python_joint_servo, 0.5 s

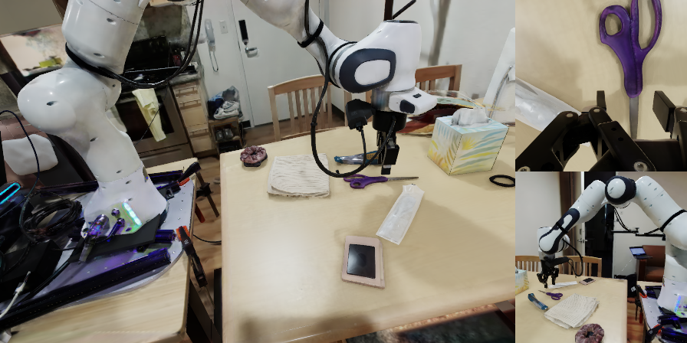R joints -5 43 -1 -94 0 137 18, 682 -72 60, 0 -1 -100, 38 92 -1, 50. Camera 304 -603 471, 6 84 -53, 97 -17 -17
arm.servo_j([-0.088, 0.752, -0.016, -1.638, -0.008, 2.395, 0.317])
arm.gripper.move(0.050)

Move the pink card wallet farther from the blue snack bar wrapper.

arm.servo_j([-0.100, 0.515, -0.198, -1.961, 0.159, 2.458, 0.853])
arm.gripper.move(0.088)
